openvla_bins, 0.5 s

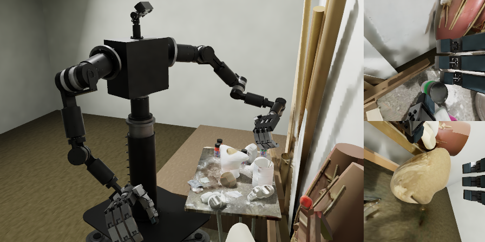R -133 398 1243, 57 82 0, 52 -36 77, 114, tips -112 -40 144, -161 -173 131, -137 -196 130, -110 -215 123. L 467 139 1890, 37 84 40, 5 41 -91, 29, tips -112 65 131, -106 110 130, -75 118 127, -52 137 120. Base. Head 28 52. Camera 895, 0 -94 -34

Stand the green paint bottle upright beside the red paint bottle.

128 128 128 128 128 128 255 128 128 128 128 128 128 128 128 128 128 128 128 116 131 107 106 96 99 62 128 128 128 128 128 128 128 128 128 128 128 128 128 128 128 128 128
